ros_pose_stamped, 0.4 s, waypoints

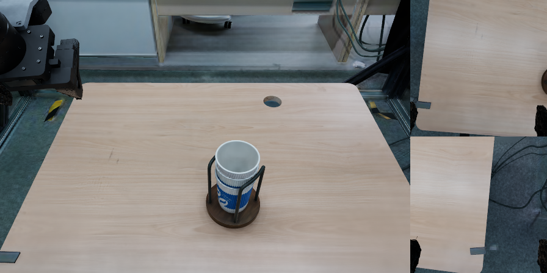R 264 -335 276, 48 10 -87, 9 -99 -6, 94. L 281 306 295, 41 -2 -91, 7 -100 5, 94. Camera -55 86 554, 70 1 -71, 1 -100 0
right_pose: {position: {x: 0.2640, y: -0.3345, z: 0.2764}, orientation: {x: -0.967, y: -0.037, z: -0.250, w: 0.040}}
right_gripper: {position: 0.0940}
left_pose: {position: {x: 0.2814, y: 0.3064, z: 0.2954}, orientation: {x: 0.977, y: 0.040, z: 0.207, w: 0.019}}
left_gripper: {position: 0.0940}

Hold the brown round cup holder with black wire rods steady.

right_pose: {position: {x: 0.2481, y: -0.1892, z: 0.2013}, orientation: {x: -0.894, y: -0.192, z: -0.386, w: 0.125}}
left_pose: {position: {x: 0.2959, y: 0.1518, z: 0.2512}, orientation: {x: 0.960, y: 0.246, z: 0.133, w: 0.022}}
